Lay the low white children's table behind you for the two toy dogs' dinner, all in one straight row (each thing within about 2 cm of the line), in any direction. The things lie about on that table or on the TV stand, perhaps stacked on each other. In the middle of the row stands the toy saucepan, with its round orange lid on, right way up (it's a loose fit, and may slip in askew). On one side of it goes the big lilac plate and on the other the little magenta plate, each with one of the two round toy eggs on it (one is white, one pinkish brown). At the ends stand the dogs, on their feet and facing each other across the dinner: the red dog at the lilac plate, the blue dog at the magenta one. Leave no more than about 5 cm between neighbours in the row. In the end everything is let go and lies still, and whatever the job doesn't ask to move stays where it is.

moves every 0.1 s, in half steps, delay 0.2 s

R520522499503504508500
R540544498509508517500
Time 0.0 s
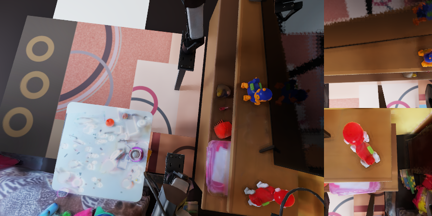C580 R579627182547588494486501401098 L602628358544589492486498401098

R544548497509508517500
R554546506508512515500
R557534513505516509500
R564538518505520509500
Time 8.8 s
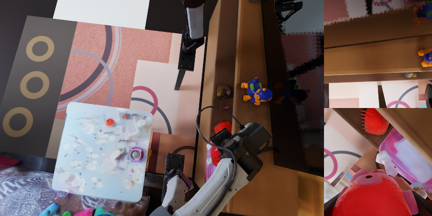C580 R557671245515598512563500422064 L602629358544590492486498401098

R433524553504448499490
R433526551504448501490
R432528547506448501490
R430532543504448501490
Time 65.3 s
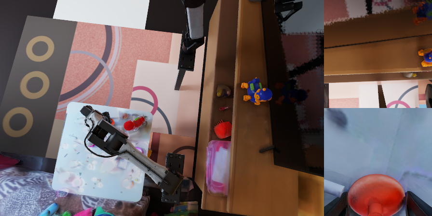C580 R414772272503600498463503593055 L602629358544590492486498401098

R500502500500500500492
R500502500500500500495
R502502498500500500495
R502502498500500500506
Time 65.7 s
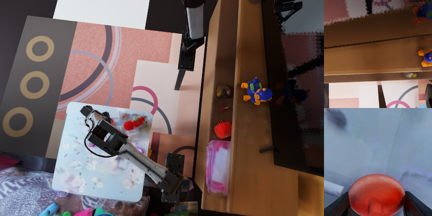C580 R414772272502600498463503593054 L602629358544590492486498401098

hold
hold
hold
hold
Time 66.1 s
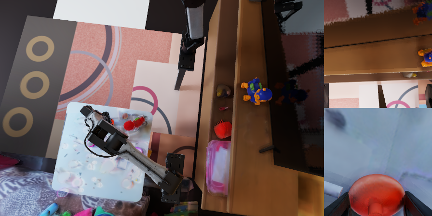C580 R413772272502600498463503593054 L602629358544590492486498401098

R504502497
R504502497
R504502497
R504502497
R504502497
R504502497
R504502497
R504502497
R487458508503500504500
R471414521507500509500
R470394517505500509500
R461374520508502511500
R454378503508512511500
R457394482505522509500
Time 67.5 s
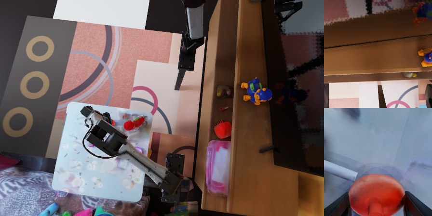C580 R415767271503600498463503593054 L602629358544590492486498401098

R463418455503532506500
R462432435501540504500
R461438431503546504500
R456436438503548508500
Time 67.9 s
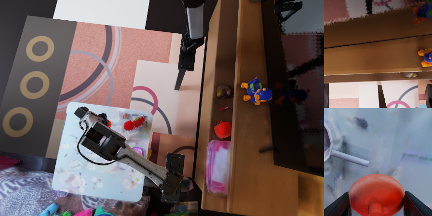C580 R414759265504600497474504596054 L602629358544590492486498401098

R456438466506538511500
R460446474505536509500
R466454475505534509500
R469458470505530507500
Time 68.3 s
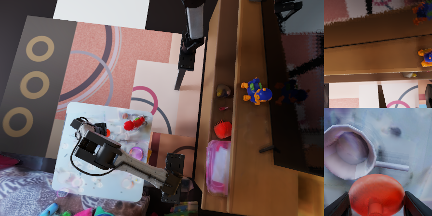C580 R413757255505600496492504600054 L602629358544590492486498401098

R469458472505526507500
R464454487505518509500
R461454496506516511500
R459454498506514511500
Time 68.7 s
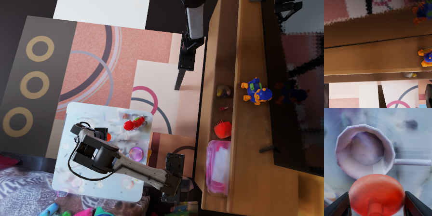C580 R414759248507600495504504600054 L602629358544590492486498401098

R461458494506514511500
R460460492506512511500
R462462492505512509500
R463462494505510509500
